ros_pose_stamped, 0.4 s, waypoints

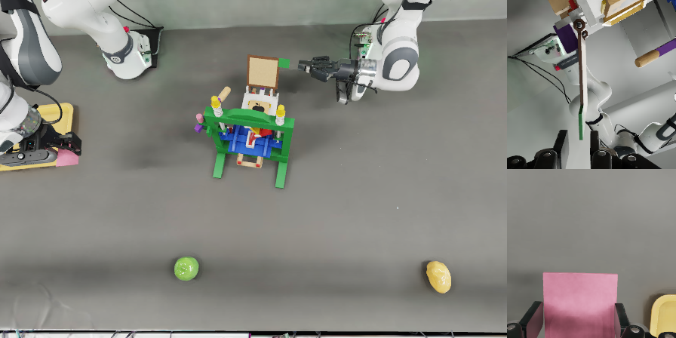R 498 -538 260, 2 -3 -100, 11 -99 3, 61. L 187 167 221, -18 -98 -1, 89 -16 42, 20. Camera 827 39 1061, -32 -4 -95, 0 100 -4
right_pose: {position: {x: 0.4977, y: -0.5375, z: 0.2595}, orientation: {x: 0.998, y: 0.058, z: 0.012, w: 0.014}}
right_gripper: {position: 0.0610}
left_pose: {position: {x: 0.1874, y: 0.1672, z: 0.2208}, orientation: {x: 0.630, y: 0.326, z: -0.430, w: 0.559}}
left_gripper: {position: 0.0196}

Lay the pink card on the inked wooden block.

right_pose: {position: {x: 0.4959, y: -0.4707, z: 0.2779}, orientation: {x: 0.990, y: 0.141, z: -0.001, w: 0.003}}
right_gripper: {position: 0.0211}
left_pose: {position: {x: 0.1873, y: 0.1671, z: 0.2208}, orientation: {x: 0.629, y: 0.326, z: -0.430, w: 0.559}}
left_gripper: {position: 0.0203}
